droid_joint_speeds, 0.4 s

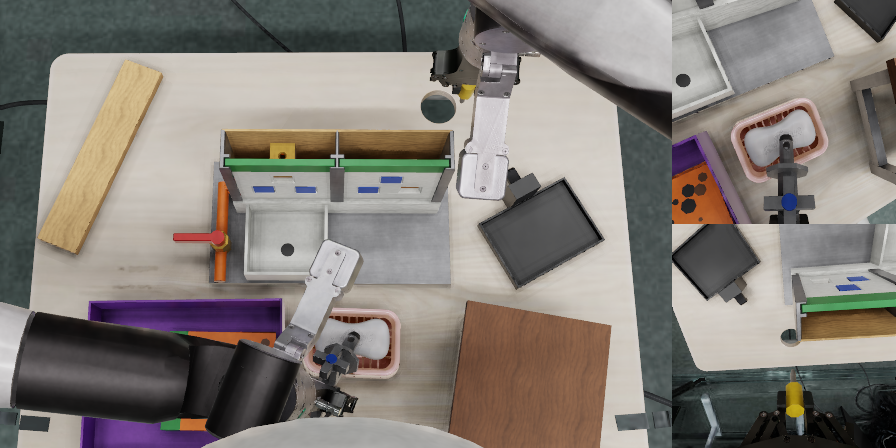R joints 109 24 -126 -75 -3 -36 56, 510 -146 263, 13 -1 -99, 9 100 0, 16. L joints -61 32 108 -120 -127 12 63, 199 15 110, 8 -22 -97, -39 -90 18, 20. Camera 145 -1 1092, 25 0 -97, -1 -100 0

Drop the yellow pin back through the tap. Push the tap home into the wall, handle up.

[0.00, 0.00, 0.00, 0.00, 0.00, 0.00, 0.00, 1.00, 0.00, 0.00, 0.00, 0.01, 0.00, 0.00, -0.01, 0.90]
